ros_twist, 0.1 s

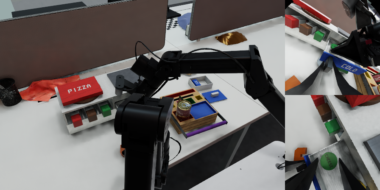R 402 138 89, 23 50 -83, 90 -43 -1, 52. L 339 154 68, 98 0 -19, 8 -89 44, 19. Camera -113 349 631, 68 -35 -65, -45 -89 0

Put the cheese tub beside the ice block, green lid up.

right_twist: {linear: {x: 0.000, y: 0.000, z: 0.000}, angular: {x: 0.00, y: 0.00, z: 0.00}}
right_gripper: {position: 0.054}
left_twist: {linear: {x: 0.000, y: 0.000, z: 0.000}, angular: {x: 0.00, y: 0.00, z: 0.00}}
left_gripper: {position: 0.000}
